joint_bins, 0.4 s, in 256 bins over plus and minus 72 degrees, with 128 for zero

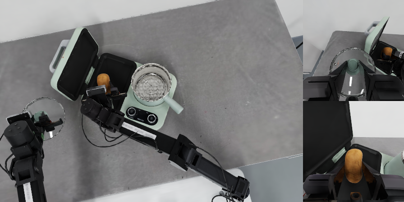R joints 51 149 135 -24 44 29, 501 130 109, 89 -4 -46, -2 -100 3, 45. L joints 7 73 71 -36 2 0, 384 346 252, 76 9 -65, 12 -99 0, 30. Camera 123 12 1120, 26 -5 -96, -20 -98 0

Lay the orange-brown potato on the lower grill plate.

128 128 124 132 128 128 12 128 128 128 128 128 128 0
